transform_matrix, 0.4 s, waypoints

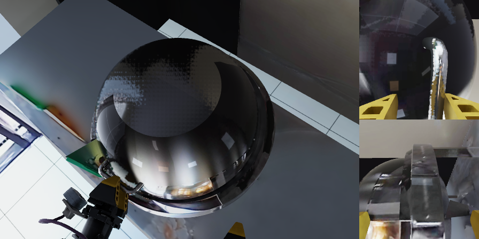R 358 106 240, 99 12 -3, -2 -2 -100, 92. L 336 382 336, 99 9 -5, 5 4 100, 39. Camera 276 107 995, 35 29 -89, 41 -90 -13
right matrix: 0.121 -0.023 0.992 0.358 -0.993 -0.017 0.120 0.106 0.014 -1.000 -0.025 0.240; gripper: 0.092
left matrix: -0.089 0.050 0.995 0.336 0.995 0.038 0.088 0.382 -0.034 0.998 -0.053 0.336; gripper: 0.039

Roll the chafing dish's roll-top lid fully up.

right matrix: 0.121 -0.024 0.992 0.358 -0.993 -0.014 0.120 0.106 0.011 -1.000 -0.025 0.240; gripper: 0.093
left matrix: -0.098 0.018 0.995 0.338 0.995 0.012 0.098 0.386 -0.010 1.000 -0.019 0.349; gripper: 0.018
